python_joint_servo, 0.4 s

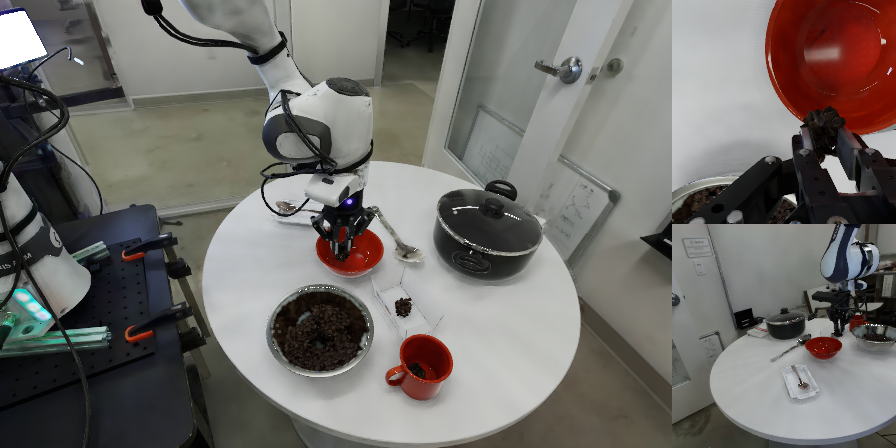R joints 13 33 -19 -127 24 157 76, 536 -81 122, 1 1 -100, 98 -20 1, 23. Camera 260 -578 658, 36 68 -64, 90 -44 3
arm.servo_j([0.226, 0.570, -0.333, -2.212, 0.427, 2.737, 1.321])
arm.gripper.move(0.023)

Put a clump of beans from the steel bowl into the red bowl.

arm.servo_j([0.293, 0.660, -0.341, -2.069, 0.409, 2.667, 1.445])
arm.gripper.move(0.000)
